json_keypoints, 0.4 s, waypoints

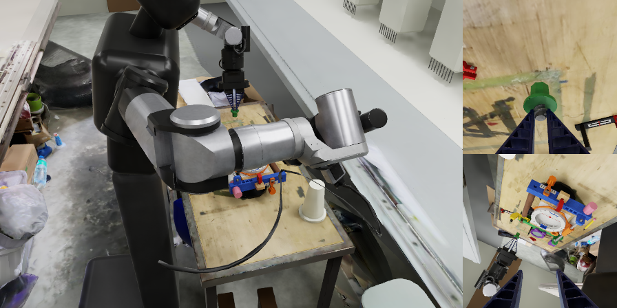R 346 -228 310, -5 67 -74, -82 -45 -35, 35. L 288 389 64, 0 -27 -96, 100 1 0, 14. Camera 113 -981 905, 9 78 -62, 99 -12 0
{"right": {"points": [351.5, -308.7, 398.7, 368.3, -215.6, 319.7, 322.8, -240.6, 300.1]}, "left": {"points": [287.5, 421.1, 180.0, 304.6, 389.2, 64.3, 270.7, 388.8, 64.4]}}

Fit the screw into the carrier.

{"right": {"points": [334.3, -231.6, 347.6, 349.2, -113.6, 315.1, 301.7, -128.5, 288.5]}, "left": {"points": [283.4, 375.0, 234.4, 300.2, 299.2, 142.4, 280.4, 300.8, 139.7]}}
